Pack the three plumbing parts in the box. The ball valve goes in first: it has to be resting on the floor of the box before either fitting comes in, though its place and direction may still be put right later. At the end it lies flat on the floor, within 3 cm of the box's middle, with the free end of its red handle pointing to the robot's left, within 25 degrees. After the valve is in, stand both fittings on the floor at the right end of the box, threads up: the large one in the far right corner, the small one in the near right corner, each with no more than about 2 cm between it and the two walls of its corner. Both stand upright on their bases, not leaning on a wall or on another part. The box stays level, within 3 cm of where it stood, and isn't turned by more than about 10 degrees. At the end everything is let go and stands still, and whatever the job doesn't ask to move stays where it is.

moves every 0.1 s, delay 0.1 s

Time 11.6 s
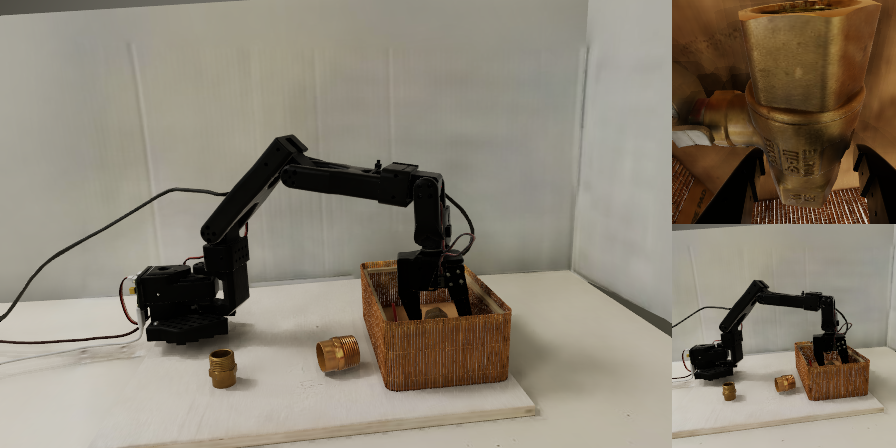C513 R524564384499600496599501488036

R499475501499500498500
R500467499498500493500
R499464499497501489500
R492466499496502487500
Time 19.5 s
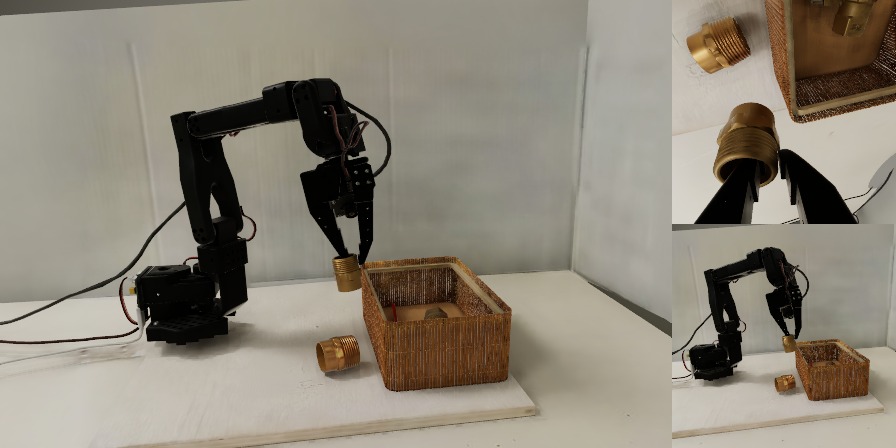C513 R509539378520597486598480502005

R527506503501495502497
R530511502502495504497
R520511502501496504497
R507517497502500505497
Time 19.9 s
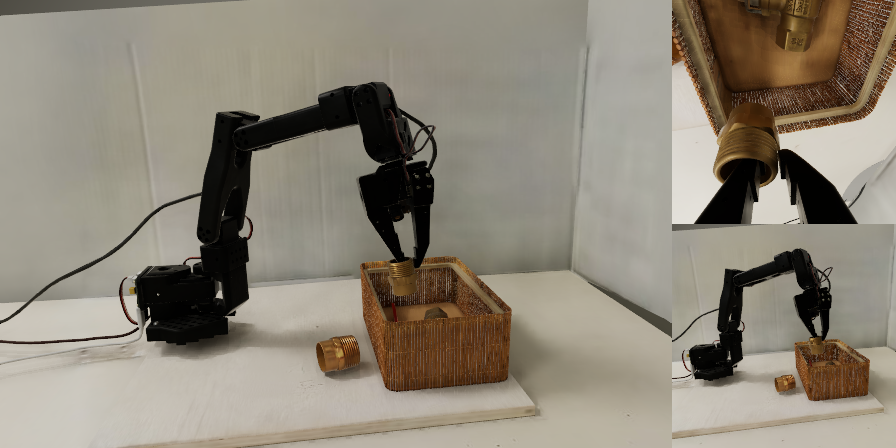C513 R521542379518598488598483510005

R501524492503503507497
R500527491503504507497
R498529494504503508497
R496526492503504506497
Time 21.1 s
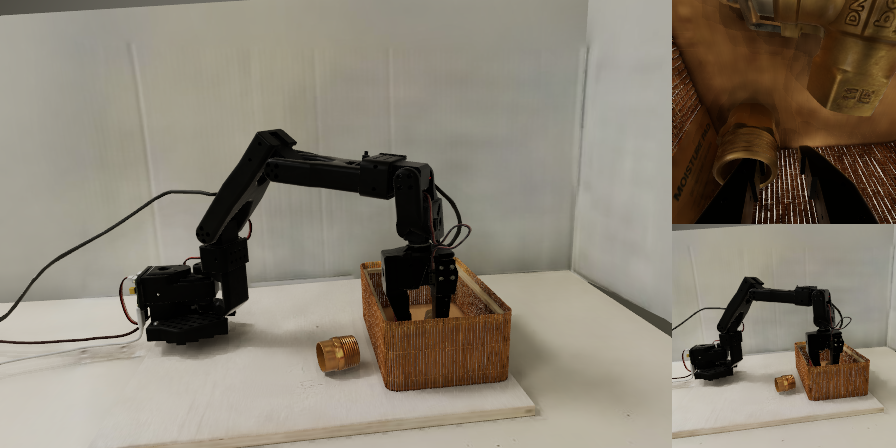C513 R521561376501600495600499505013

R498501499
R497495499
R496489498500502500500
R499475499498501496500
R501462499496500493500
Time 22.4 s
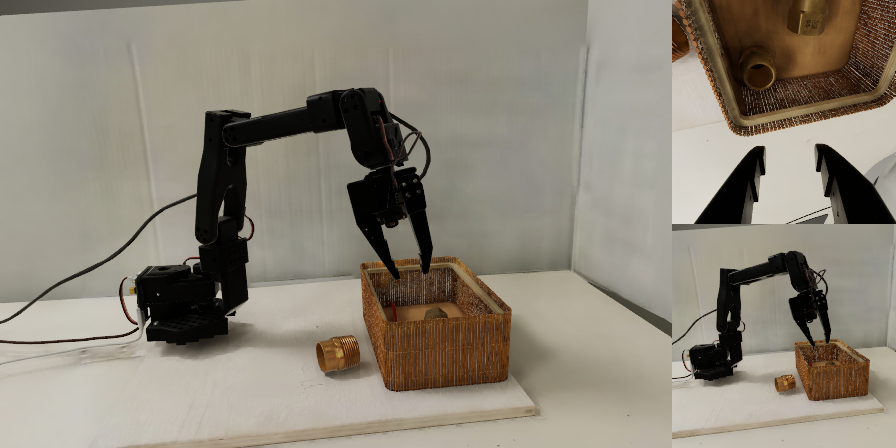C513 R518542376520597486598481504020

hold
R495501502502508500508
R490503504504516500508
R487505506505518501513
R489502505504518499509
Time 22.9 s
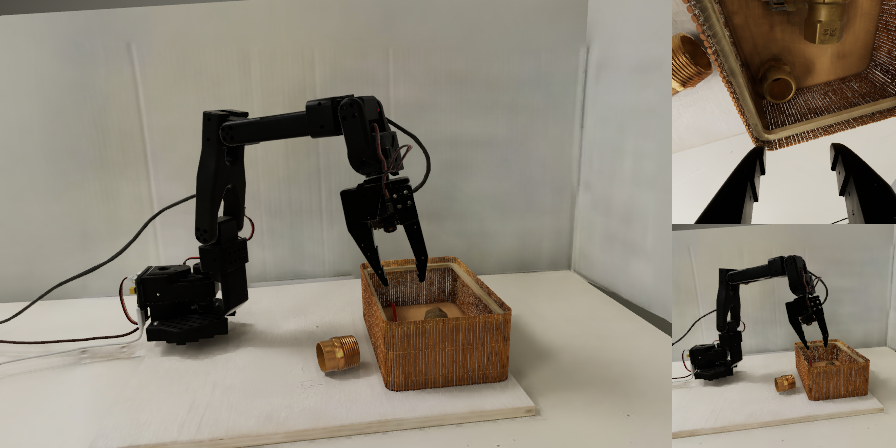C513 R514544377514598489598485488028

R489502504504519500512
R489502505504519500508
R489503505504518500509
R488503505503518500506
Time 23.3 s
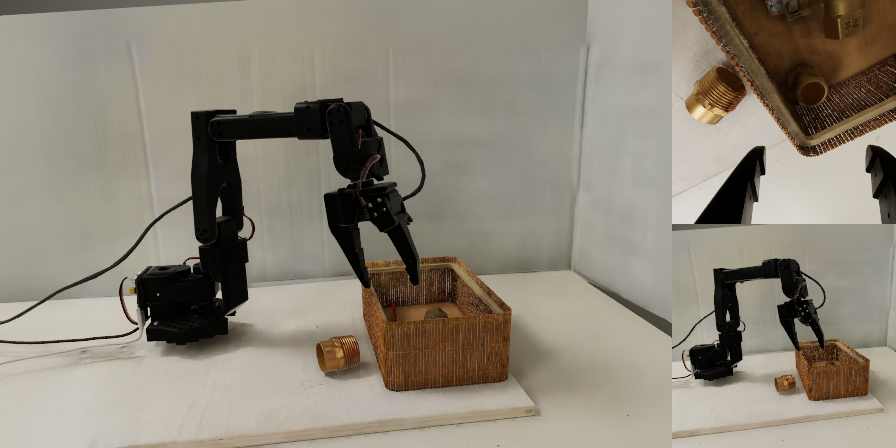C513 R510546379510599491591487460042

R489503505503518501506
R489503504503518501500
R489503505503518501500
R489503505502519501500
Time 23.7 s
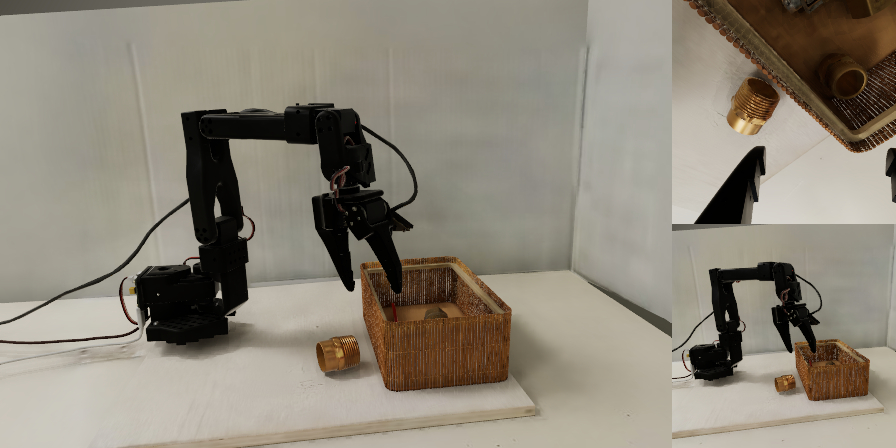C513 R505548381505600494577492436048

R491504504502519501500
R492505504502519501500
R494506504502517502500
R497507505502514502500
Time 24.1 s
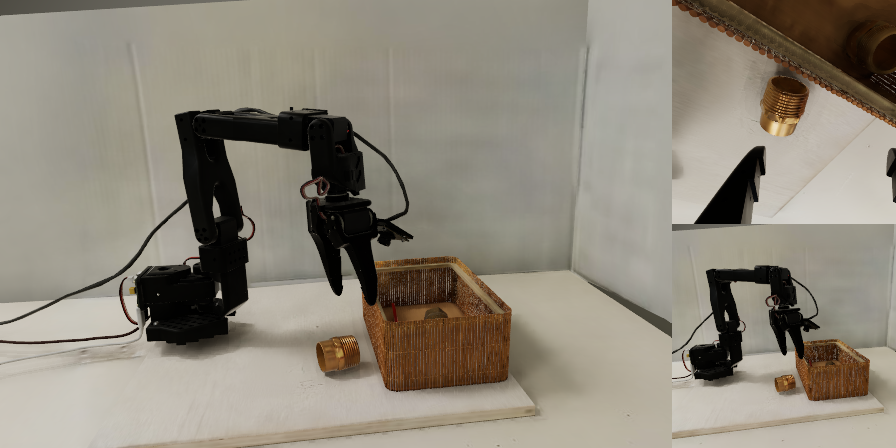C513 R501550382501600496555497417049

R498506504501510502500
R498506502501511502500
R499506502501514502500
R499505502501510502500
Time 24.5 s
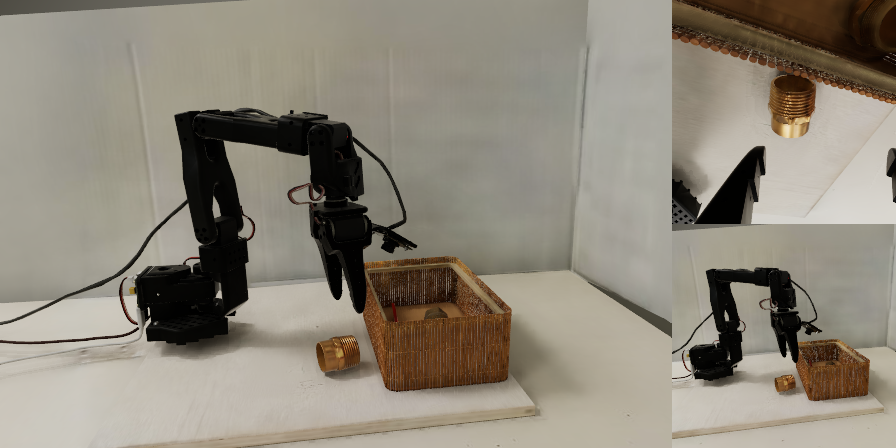C513 R500551383499600497537497407049

R500506502501512502500
R501508501501517502500
R501506501501509502500
R501502501
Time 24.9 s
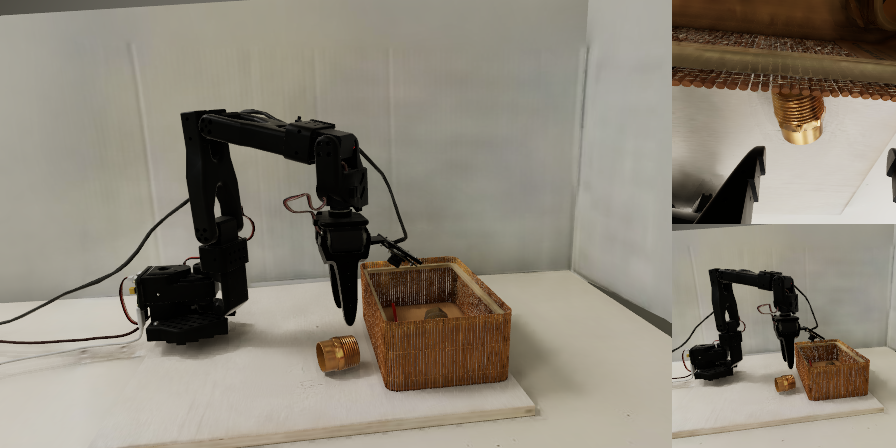C513 R499554383496600499518500402049

hold
hold
hold
hold
hold
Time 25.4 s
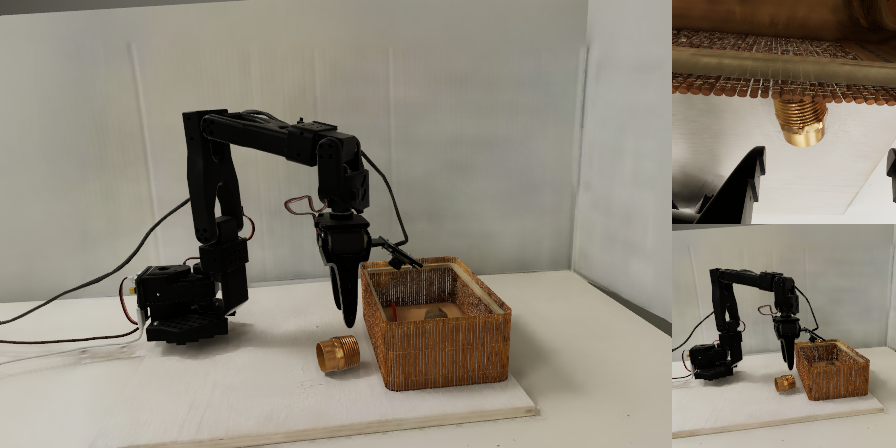C513 R500554383495600499518500402049

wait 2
R497509500502498505500
R494519500505497510500
R494524501504498508500
R495524501502499504500
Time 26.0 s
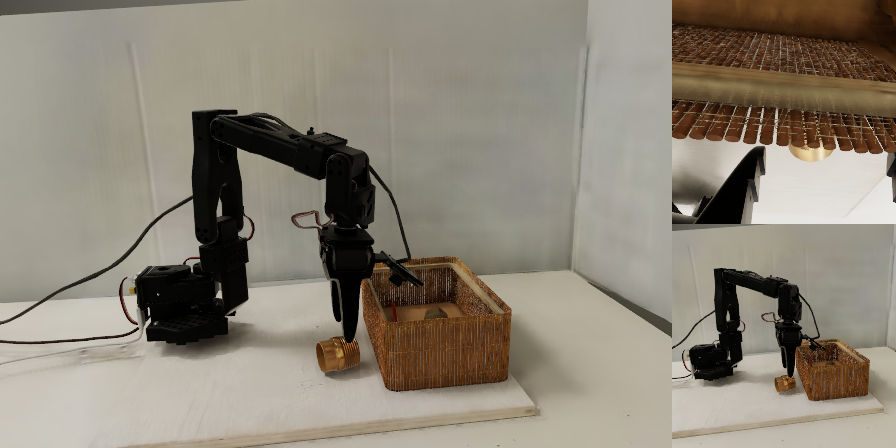C513 R499559383489599502519504402049

R494520502502499503500
R494515501
R497507498501501501477
R499502495501503501477
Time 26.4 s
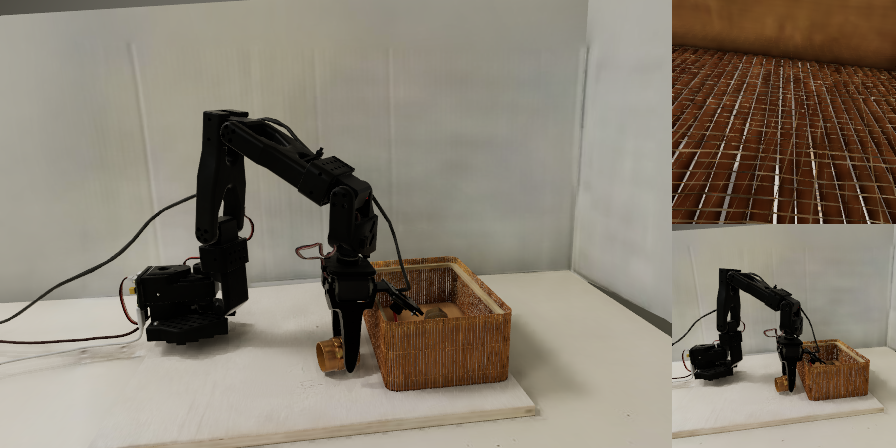C513 R498565383487599503520506402045

R499500496500502501460
R498500498500501501467
R498500499500501501468
R498500499500501501468
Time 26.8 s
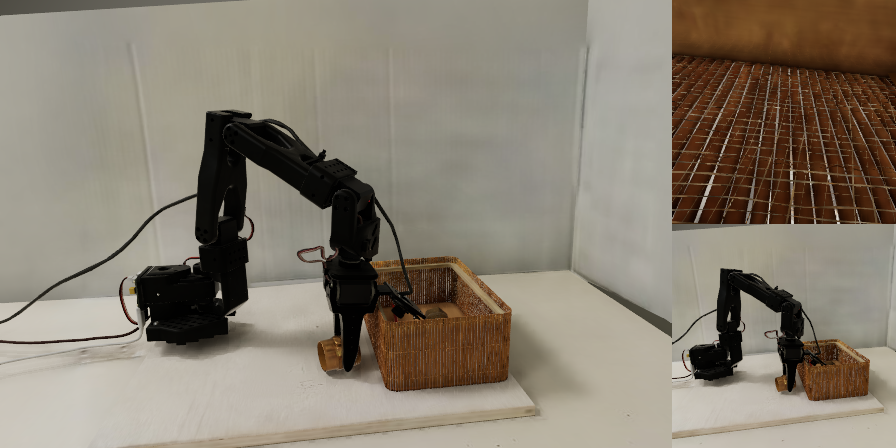C513 R499566383487599503519506402034

R498500499
R499495498497504495490
R500490497494507489490
R499488496494509489490
R503486494493510487490
R503487492493510487490
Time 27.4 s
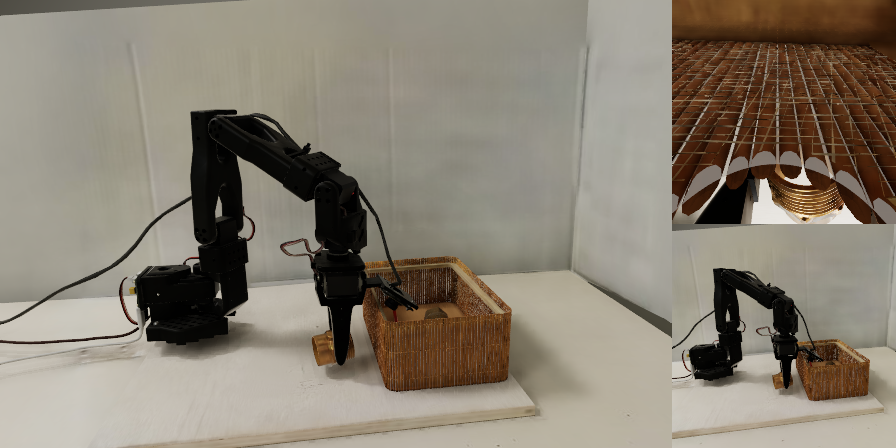C513 R498563382496600499511499401034

R503487491494510488490
R503487490494511488490
R503487489494511488490
R501492493496506493490
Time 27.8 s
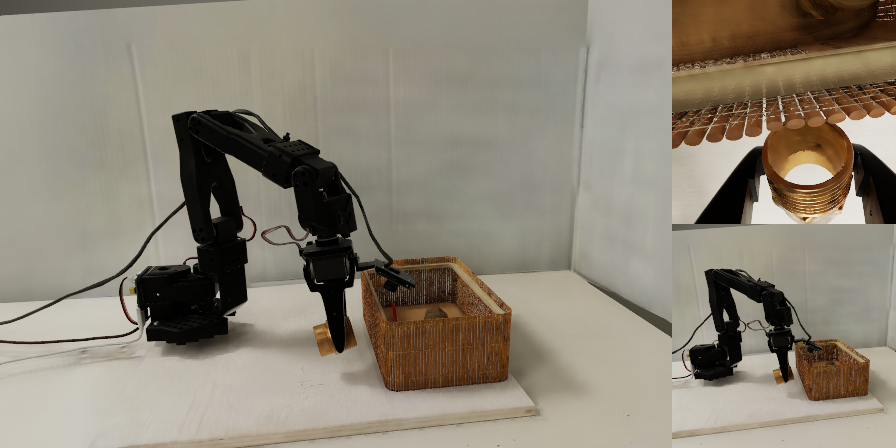C513 R499559379510599491496491400034

R501495497498502496490
R501497499
R502497499
R501498499
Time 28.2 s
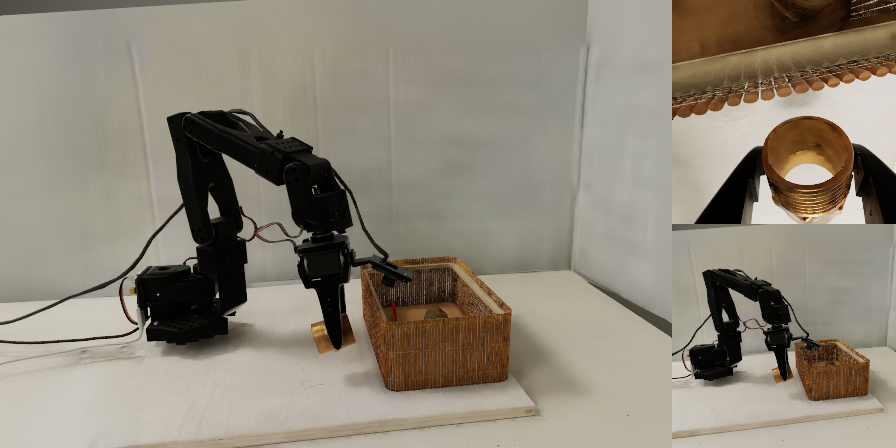C513 R499558378513599489493490401034

R501498499
R501498499
hold
hold
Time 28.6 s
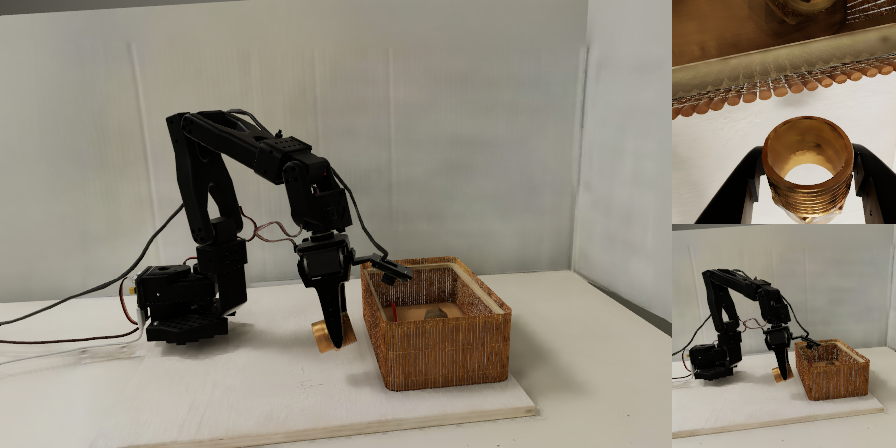C513 R499558378514598488492489401034

R501499496497505494490
R501500493495510488490
R501500492494511487490
R501500493494510487490
R500500493494510486490
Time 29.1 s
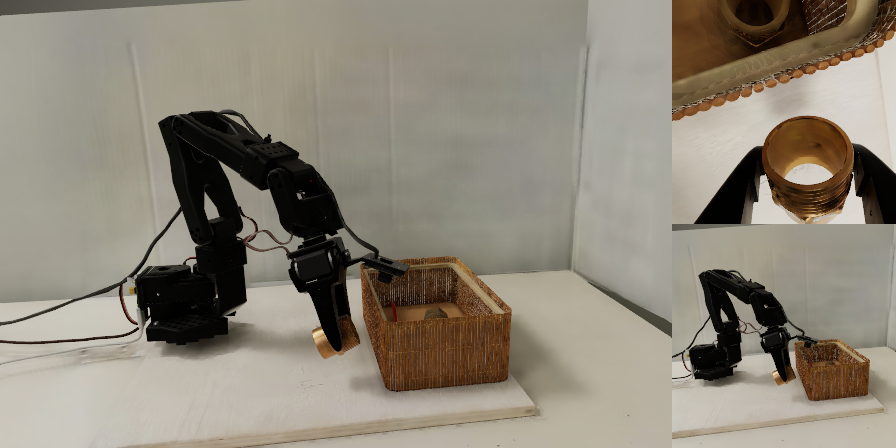C513 R500558375528594478477484404034

R500500492495510486490
R501500492495510486490
R501499492495510486490
R500501493496509486490
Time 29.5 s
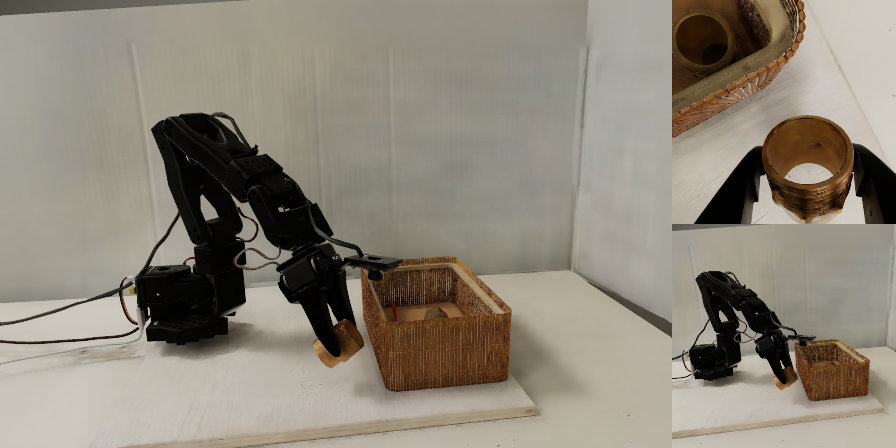C513 R501558371542584465459484410034

R499503493496509486490
R499503493496509487490
R500501492496509486490
R500502493496508486490
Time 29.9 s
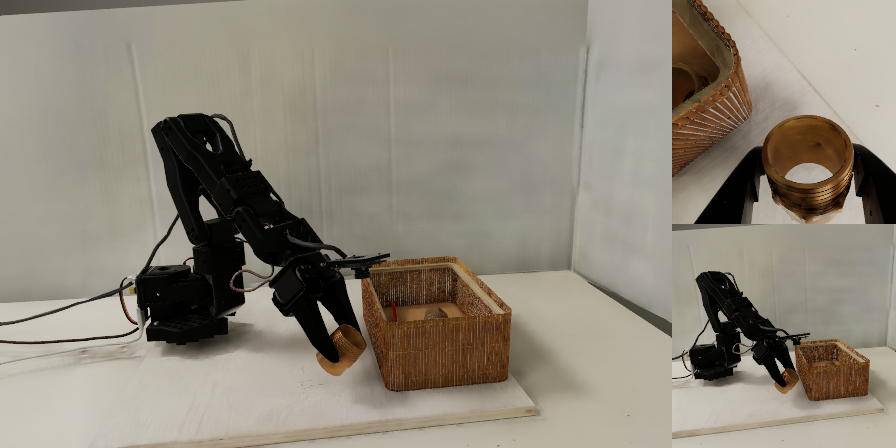C513 R501557368555569452444488418034

R499503493496507486490
R499504493496507487490
R499505494497507486490
R499506493496506485490
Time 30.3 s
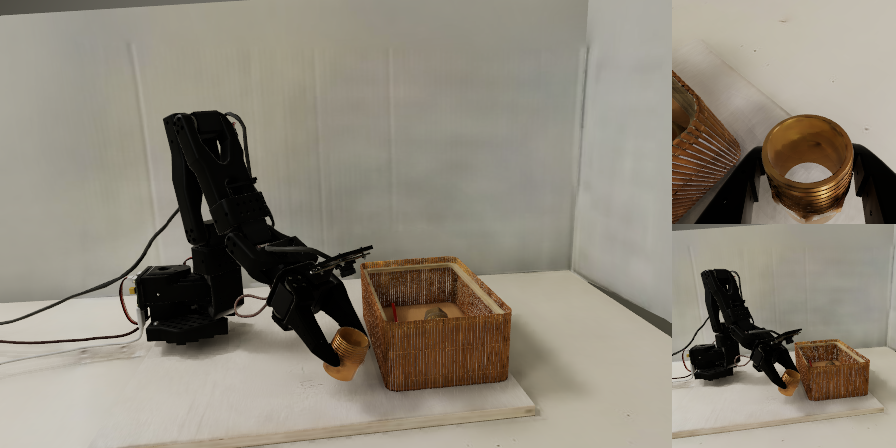C513 R502556364564549440433497426034

R499508493496505486490
R500513496497503489490
R499519499497501493490
R499518500498500497490
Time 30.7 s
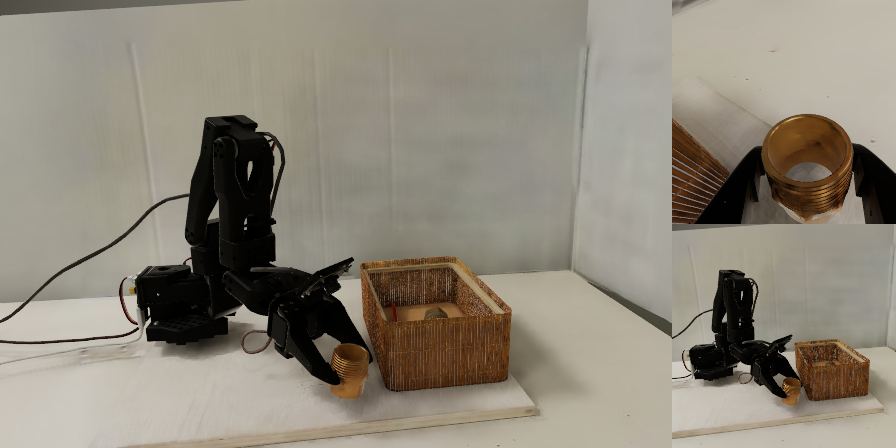C513 R502559361568530433429506430034

R499516501
R500508501501500501514
R500504501501500501505
R499503501
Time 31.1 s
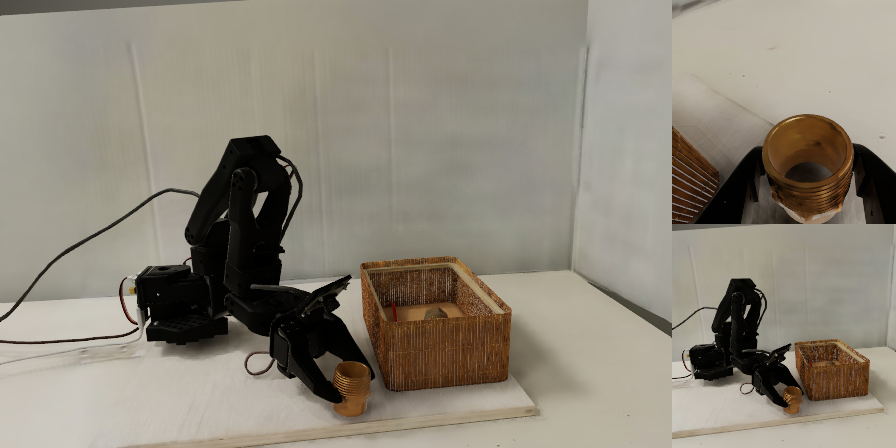C513 R503562361569527432429506430037

R499503501
R499502501
R500503501
R500502501
R502500502500499500509
R506498504499497499509
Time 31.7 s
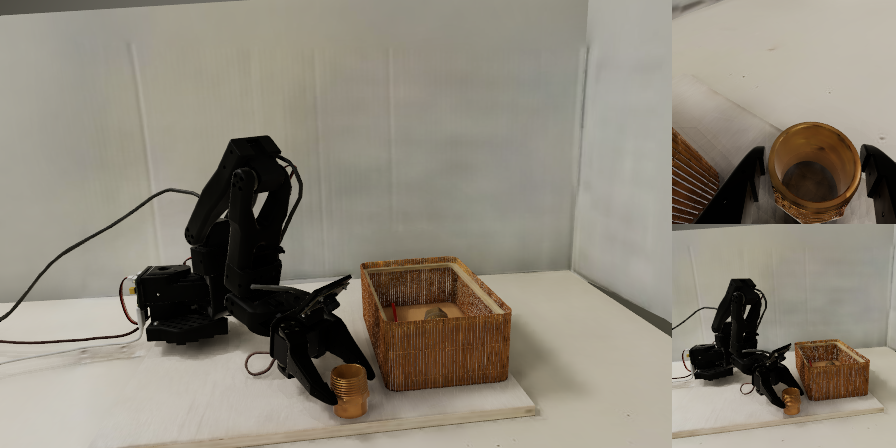C513 R503562361569527432429506430040

R503496505504497506507
R499494505509498513500
R499488504510498514500
R500486504510498514500
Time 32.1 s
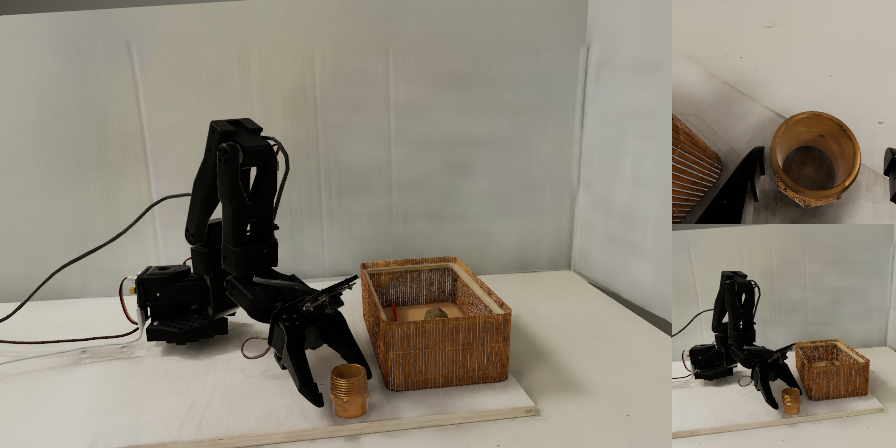C513 R502562362565542436428506431048

R501484503509497515500
R502482502508496515500
R503483500506496513492
R502489502507495514492
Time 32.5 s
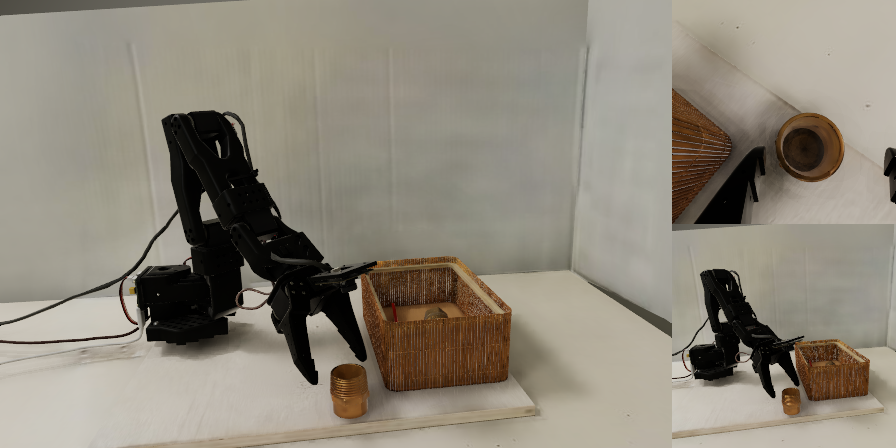C513 R501558363553566447429502430047

R500495504508494516484
R499499504509494516488
R499500504509493516482
R499500504509492517487
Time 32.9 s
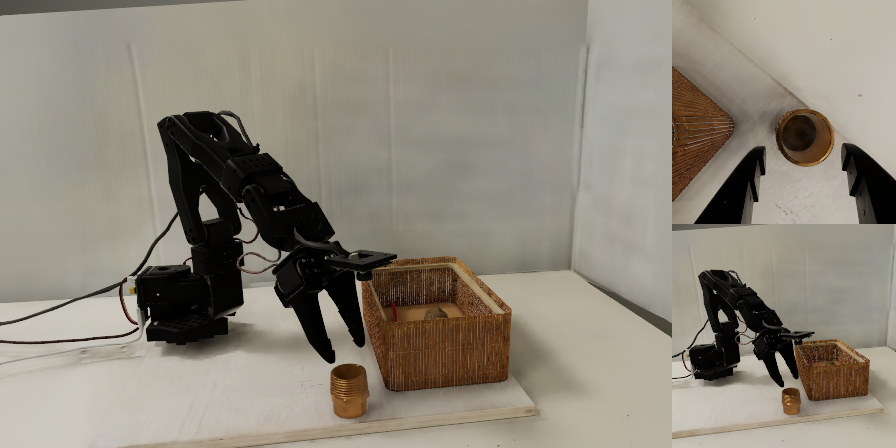C513 R500555364541581459433496426029

R499500504510492517492
R499501504510493516500
R500501503506495509500
R501501502502496503500
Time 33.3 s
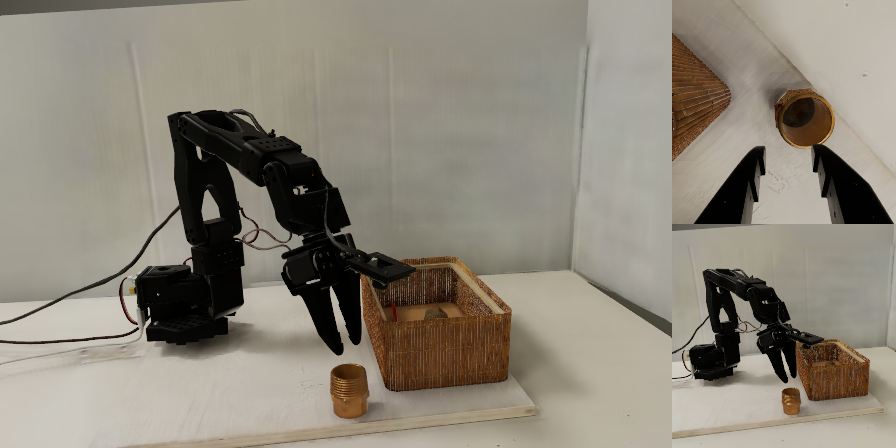C513 R500555364525593473440493420019

R500501502501497502500
R501500502
R500500503
R500500502
